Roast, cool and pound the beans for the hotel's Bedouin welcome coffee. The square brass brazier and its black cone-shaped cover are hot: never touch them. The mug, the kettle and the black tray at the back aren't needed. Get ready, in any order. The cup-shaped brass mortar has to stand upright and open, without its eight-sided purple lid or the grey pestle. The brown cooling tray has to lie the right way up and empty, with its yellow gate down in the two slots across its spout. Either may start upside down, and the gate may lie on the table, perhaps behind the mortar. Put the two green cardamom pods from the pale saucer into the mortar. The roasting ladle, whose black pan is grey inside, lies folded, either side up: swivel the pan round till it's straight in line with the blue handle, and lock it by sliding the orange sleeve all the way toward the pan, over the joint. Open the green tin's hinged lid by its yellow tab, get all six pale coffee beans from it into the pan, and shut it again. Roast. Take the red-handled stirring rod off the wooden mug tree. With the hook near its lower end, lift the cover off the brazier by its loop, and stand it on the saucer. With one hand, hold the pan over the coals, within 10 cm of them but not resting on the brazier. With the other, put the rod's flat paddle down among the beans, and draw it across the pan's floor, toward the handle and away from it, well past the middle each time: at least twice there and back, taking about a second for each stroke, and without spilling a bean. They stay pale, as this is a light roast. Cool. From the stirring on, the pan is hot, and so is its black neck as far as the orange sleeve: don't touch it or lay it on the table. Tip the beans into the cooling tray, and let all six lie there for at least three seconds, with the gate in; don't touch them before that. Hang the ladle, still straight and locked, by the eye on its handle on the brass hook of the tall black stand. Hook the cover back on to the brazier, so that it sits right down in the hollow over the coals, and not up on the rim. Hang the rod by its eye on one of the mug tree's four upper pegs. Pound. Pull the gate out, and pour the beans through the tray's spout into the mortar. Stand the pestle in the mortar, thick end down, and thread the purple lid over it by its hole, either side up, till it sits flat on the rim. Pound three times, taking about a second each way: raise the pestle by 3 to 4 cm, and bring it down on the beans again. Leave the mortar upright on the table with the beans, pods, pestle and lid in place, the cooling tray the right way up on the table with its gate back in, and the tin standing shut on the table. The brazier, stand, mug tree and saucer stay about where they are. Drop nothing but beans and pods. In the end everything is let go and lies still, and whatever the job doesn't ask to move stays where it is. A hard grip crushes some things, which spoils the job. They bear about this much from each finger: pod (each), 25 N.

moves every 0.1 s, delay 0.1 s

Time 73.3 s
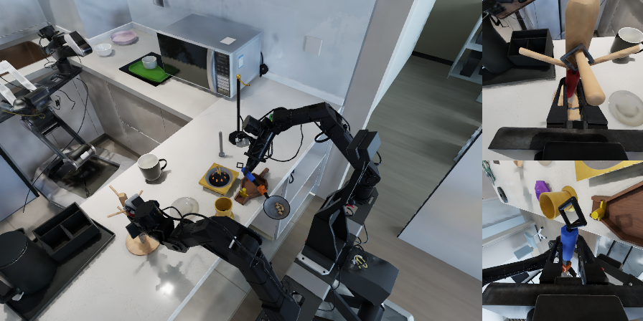C547 R505715431455571446551570549020 L414701377426539555562506578016

L501501501500500499484
L501501501500500499484
hold
hold
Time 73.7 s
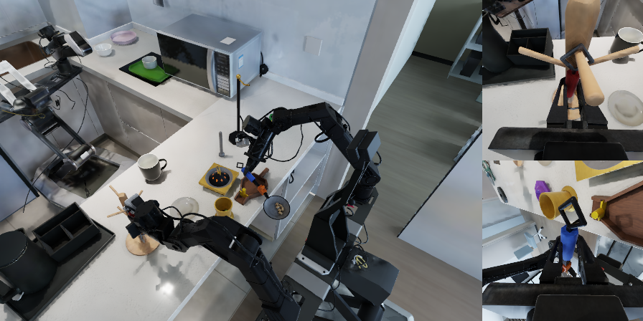C547 R505715431455571446551570549020 L414701377426539555562506578016

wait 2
L503494499
L505487498500500501490
L511484492
L515480487
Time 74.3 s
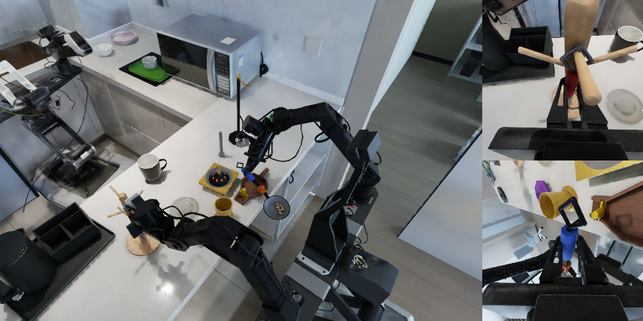C547 R505715431455571446551570549020 L415700377427540555562505578016

L518479483
L519478482
L520478480
L522477480
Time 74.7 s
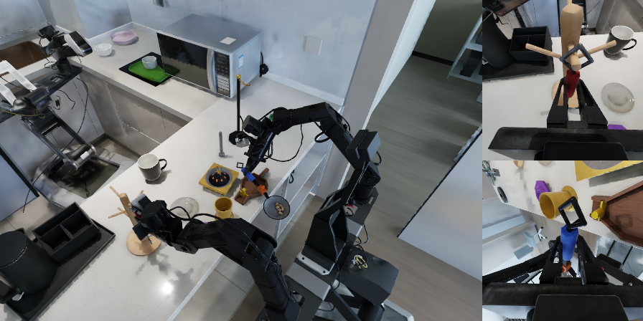C547 R505715431455571446551570549020 L423695372428541556563505578016

L527482493503503503490
L531489507504506503490
L531497516504507503490
L531501521505508504490
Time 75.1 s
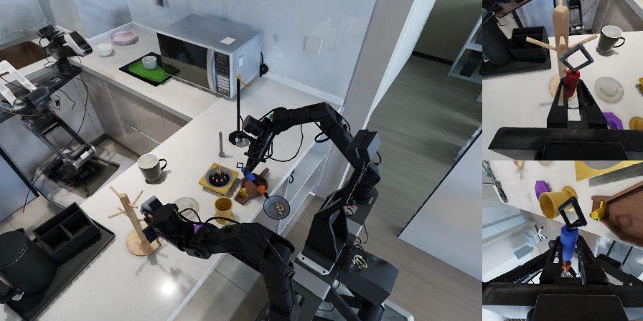C547 R505715431455571446551570549020 L433693372430538560566504575016

L528503523505508504490
L527505524504508503490
L523505528504508502490
L519505530504508502490
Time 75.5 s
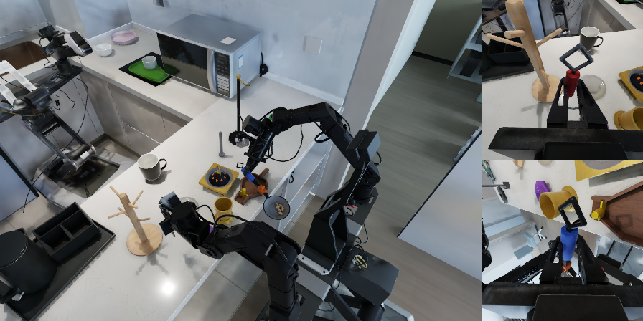C547 R505715431455571446551570549020 L444695382436532570574501567016

L513505533504508503490
L509508534504507503490
L506509536503507502490
L504510536503507501490
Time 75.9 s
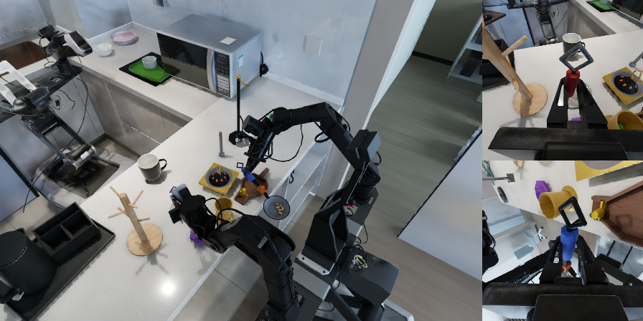C547 R505715431455571446551570549020 L448698394443527577580501559016

L500505524502505501490
L499504520502504501490
L498502521503504502490
L499500522503504502490
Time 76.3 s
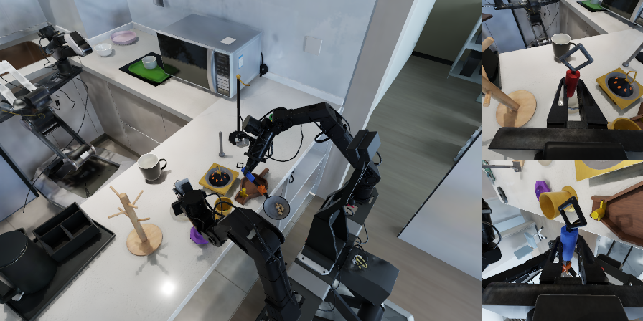C547 R505715431455571446551570549020 L448700404447524581584500554016

L499503515502503501490
L499501512
L499499511502502502490
L499498511502502502490
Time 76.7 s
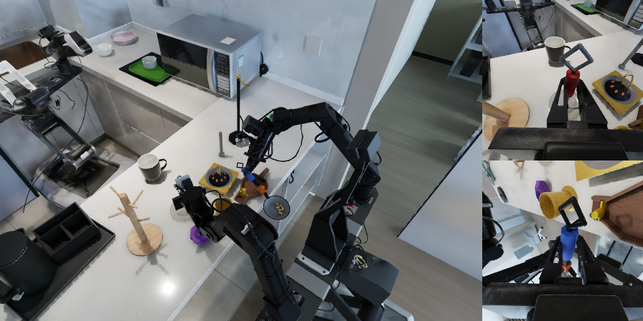C547 R505715431455571446551570549020 L448701409450523583586500552016

L499499509
L499498509501502501490
L499498509
L499498508502501501490
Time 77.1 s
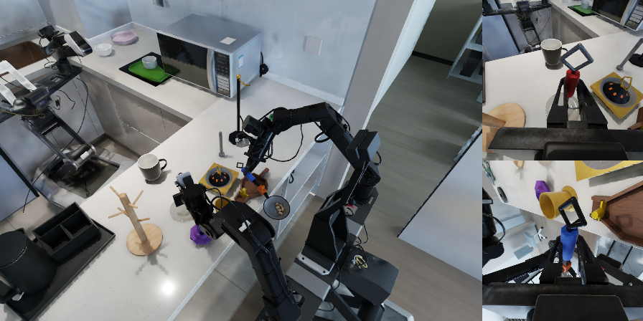C547 R505715431455571446551570549020 L448701412451522585587500550016

L500499506
L499498503
L498496501
L498495500
